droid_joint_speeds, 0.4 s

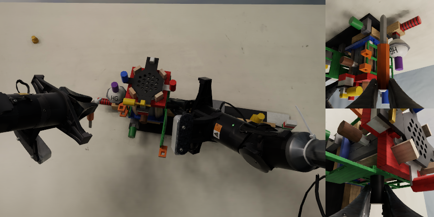R joints 42 96 -31 -6 -31 -52, 293 -18 118, 62 60 -50, 69 -11 72, 15. L joints -4 69 -37 -54 40 -98, 268 164 173, 45 -53 -72, 76 65 0, 13. Camera -4 23 705, 44 -2 -90, -1 -100 1

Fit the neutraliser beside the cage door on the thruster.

[0.02, 0.03, 0.01, 0.06, -0.05, -0.02, 1.00, 0.00, 0.00, 0.00, 0.00, 0.00, 0.00, 1.00]
